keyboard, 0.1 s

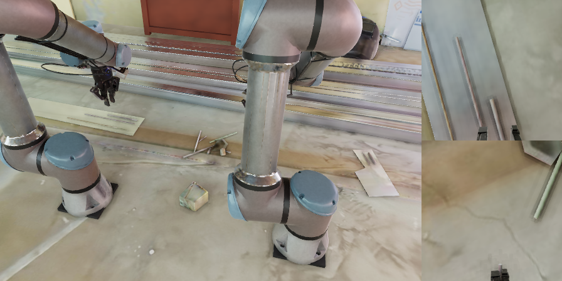R 174 750 993, 0 100 -1, -79 1 62, 3. L -420 714 1081, 0 100 0, 55 0 83, 24. Camera 795, 0 65 76, 100 0 0

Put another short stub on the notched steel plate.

R> d37 s14 e7 x2 L> x1
